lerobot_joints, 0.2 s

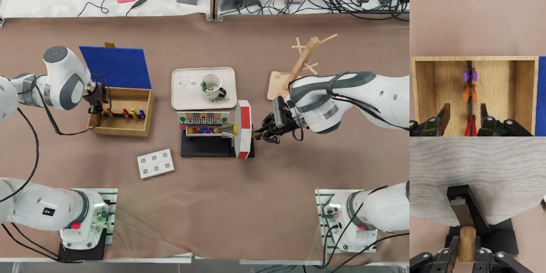R joints 13 3 24 -153 89 143 -129, 289 -180 98, -14 68 -72, 98 -1 -19, 23. L joints -13 -6 5 -154 -1 148 -95, 409 462 119, 0 0 -100, 100 -6 0, 42. Camera -43 27 1046, 32 1 -95, 0 -100 -1
{"right_j1.pos": 12.9, "right_j2.pos": 3.3, "right_j3.pos": 24.1, "right_j4.pos": -152.7, "right_j5.pos": 88.7, "right_j6.pos": 143.3, "right_j7.pos": -129.0, "right_grip.pos": 26, "left_j1.pos": -13.4, "left_j2.pos": -6.1, "left_j3.pos": 5.3, "left_j4.pos": -153.8, "left_j5.pos": -0.5, "left_j6.pos": 148.4, "left_j7.pos": -94.9, "left_grip.pos": 49}

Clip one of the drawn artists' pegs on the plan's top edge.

{"right_j1.pos": 13.0, "right_j2.pos": 2.9, "right_j3.pos": 24.2, "right_j4.pos": -153.1, "right_j5.pos": 88.8, "right_j6.pos": 143.5, "right_j7.pos": -129.1, "right_grip.pos": 0, "left_j1.pos": -13.1, "left_j2.pos": -5.5, "left_j3.pos": 5.3, "left_j4.pos": -153.7, "left_j5.pos": -0.4, "left_j6.pos": 148.9, "left_j7.pos": -94.3, "left_grip.pos": 49}
